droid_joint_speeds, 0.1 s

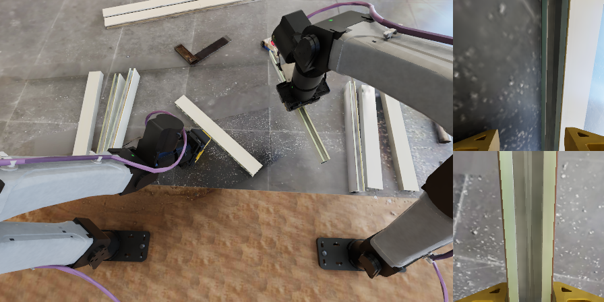R joints 27 113 91 -61 15 6, 373 -165 105, 21 -17 -96, 32 -92 24, 18. L joints -36 92 26 19 6 -84, 275 92 26, 50 -48 -72, 52 -50 70, 33. Camera 61 7 573, 34 3 -94, 3 -100 -2

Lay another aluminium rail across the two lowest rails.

[0.51, 0.75, 0.83, 0.08, 0.71, -0.37, 1.00, 0.46, -0.58, 0.61, -1.65, 0.47, 0.67, 0.63]
